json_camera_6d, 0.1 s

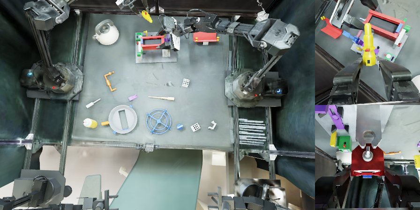R 1 -306 956, -82 16 55, 7 98 -19, 52. L -62 -424 911, 51 52 69, -79 59 13, 27. Camera 1016, 0 -18 -98
{"right": {"position": [0.001, -0.306, 0.956], "rotation": [0.568, 0.117, 0.815, 0.068, 0.980, -0.188], "gripper": 0.052}, "left": {"position": [-0.062, -0.424, 0.911], "rotation": [0.338, 0.612, -0.715, -0.793, 0.595, 0.134], "gripper": 0.027}}

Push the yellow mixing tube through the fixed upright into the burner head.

{"right": {"position": [0.002, -0.306, 0.957], "rotation": [0.564, 0.125, 0.816, 0.065, 0.979, -0.195], "gripper": 0.011}, "left": {"position": [-0.062, -0.424, 0.912], "rotation": [0.338, 0.611, -0.716, -0.793, 0.595, 0.134], "gripper": 0.000}}
